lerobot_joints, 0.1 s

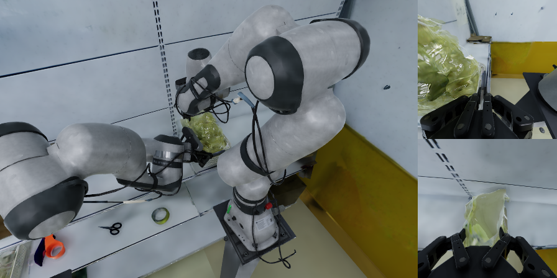R joints 1 -24 4 -164 -6 153 7, 408 -361 197, 25 -6 -97, 4 -100 7, 81. L joints -90 45 23 -99 -130 154 127, 262 -352 90, 5 -81 -59, -100 -6 -1, 10. Camera -307 -83 874, 62 -29 -73, -42 -91 0
{"right_j1.pos": 1.3, "right_j2.pos": -24.2, "right_j3.pos": 3.8, "right_j4.pos": -163.6, "right_j5.pos": -6.4, "right_j6.pos": 153.1, "right_j7.pos": 7.0, "right_grip.pos": 91, "left_j1.pos": -89.9, "left_j2.pos": 44.7, "left_j3.pos": 22.5, "left_j4.pos": -98.6, "left_j5.pos": -130.4, "left_j6.pos": 154.3, "left_j7.pos": 127.5, "left_grip.pos": 11}

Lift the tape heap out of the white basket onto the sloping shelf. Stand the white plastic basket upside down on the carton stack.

{"right_j1.pos": 1.3, "right_j2.pos": -23.9, "right_j3.pos": 4.0, "right_j4.pos": -163.8, "right_j5.pos": -6.4, "right_j6.pos": 153.5, "right_j7.pos": 7.2, "right_grip.pos": 45, "left_j1.pos": -89.9, "left_j2.pos": 44.7, "left_j3.pos": 22.5, "left_j4.pos": -98.6, "left_j5.pos": -130.3, "left_j6.pos": 154.3, "left_j7.pos": 127.5, "left_grip.pos": 0}
